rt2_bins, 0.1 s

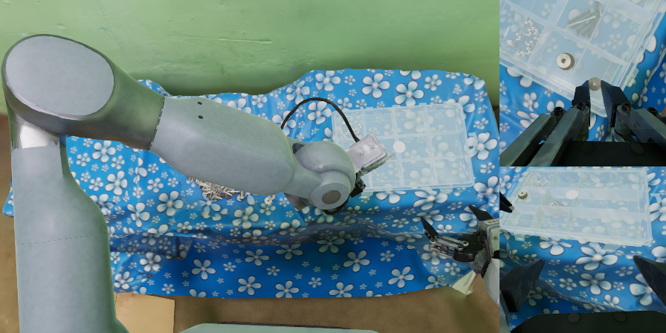R 294 -329 105, 78 22 -59, 26 -97 -3, 101. L 378 -151 94, 28 -32 -90, -86 -51 -8, 15. Camera 140 2 873, 31 9 -95, 2 -100 -9

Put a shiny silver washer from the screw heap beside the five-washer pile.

0 128 128 128 128 128 128 0 128 128 128 128 128 128 229
